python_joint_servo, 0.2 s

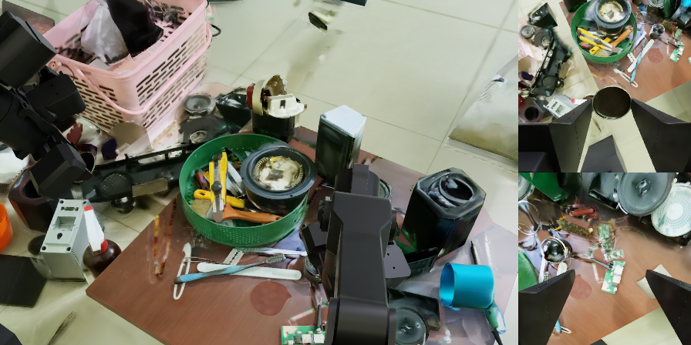R joints 21 102 77 -56 0 65, 334 -180 86, 15 6 -99, -69 -71 -15, 85. L joints -24 69 78 -71 0 0, 247 199 249, 44 -20 -87, -42 -91 0, 43. Camera -63 -294 769, 59 37 -72, 53 -85 0
right.servo_j([0.368, 1.776, 1.339, -0.975, 0.003, 1.141])
right.gripper.move(0.085)
left.servo_j([-0.423, 1.198, 1.363, -1.232, 0.005, 0.005])
left.gripper.move(0.043)

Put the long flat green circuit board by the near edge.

right.servo_j([0.426, 1.861, 1.347, -0.999, 0.001, 1.321])
left.gripper.move(0.037)
